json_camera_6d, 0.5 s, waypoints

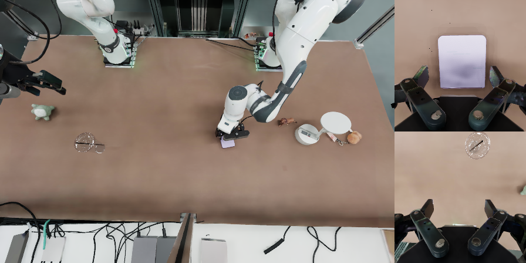R -497 -132 565, 3 26 96, -100 4 2, 85. L 173 33 934, 5 53 85, -98 17 -5, 85. Camera 933, 1 -32 -95
{"right": {"position": [-0.497, -0.132, 0.565], "rotation": [0.032, 0.964, -0.263, -0.999, 0.040, 0.024], "gripper": 0.085}, "left": {"position": [0.173, 0.033, 0.934], "rotation": [0.166, 0.832, -0.529, -0.985, 0.166, -0.046], "gripper": 0.085}}

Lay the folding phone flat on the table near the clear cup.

{"right": {"position": [-0.496, -0.132, 0.565], "rotation": [0.032, 0.964, -0.263, -0.999, 0.040, 0.024], "gripper": 0.085}, "left": {"position": [0.170, 0.046, 0.944], "rotation": [0.184, 0.827, -0.531, -0.982, 0.178, -0.063], "gripper": 0.084}}
